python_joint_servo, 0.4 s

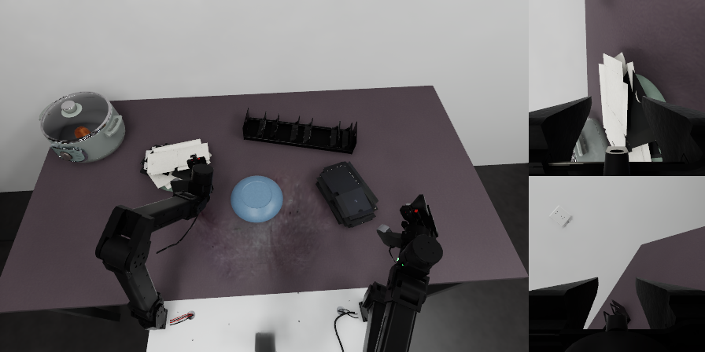R joints -30 16 24 -9 1 -129, 225 -432 274, 88 -47 -6, -34 -55 -76, 44. L joints -24 104 55 18 -30 -108, 474 206 99, 86 15 -48, -47 -12 -87, 59. Camera -97 -3 986, 51 -1 -86, -3 -100 -1
right.servo_j([-0.518, 0.279, 0.421, -0.152, 0.024, -2.243])
right.gripper.move(0.044)
left.servo_j([-0.425, 1.809, 0.953, 0.322, -0.516, -1.892])
left.gripper.move(0.059)

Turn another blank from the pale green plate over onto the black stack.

left.servo_j([-0.411, 1.819, 0.954, 0.342, -0.517, -1.879])
left.gripper.move(0.060)
